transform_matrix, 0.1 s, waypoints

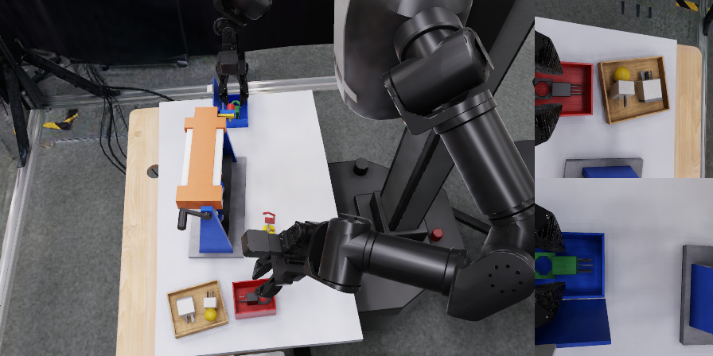R 315 -269 57, 2 26 -97, 100 -6 1, 32. L 299 332 119, 50 1 -87, 2 -100 -1, 29. Camera 312 724 1192, -5 -53 -85, -99 10 0
right matrix: 0.056 0.998 0.021 0.315 0.964 -0.060 0.260 -0.269 0.261 0.006 -0.965 0.057; gripper: 0.032
left matrix: 0.867 0.016 0.497 0.299 0.011 -1.000 0.013 0.332 0.498 -0.006 -0.867 0.119; gripper: 0.029

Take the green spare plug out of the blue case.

right matrix: 0.054 0.998 0.016 0.314 0.965 -0.056 0.255 -0.266 0.255 0.002 -0.967 0.041; gripper: 0.029
left matrix: 0.866 0.013 0.500 0.299 0.007 -1.000 0.013 0.332 0.500 -0.008 -0.866 0.119
